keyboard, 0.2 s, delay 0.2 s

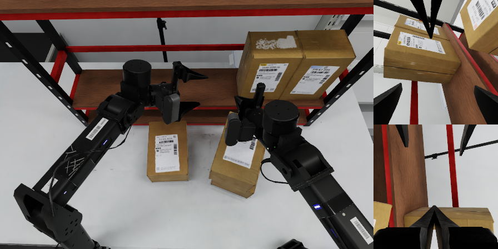R 125 513 332, -33 36 87, 8 -91 41, 0. L 20 517 362, 92 27 27, -16 92 -36, 87. Camera 795, -3 89 45, 100 3 0

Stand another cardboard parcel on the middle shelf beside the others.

R> d18 f8 s20 k7 e2 j1 L> d5 f6 s14 k7 j2
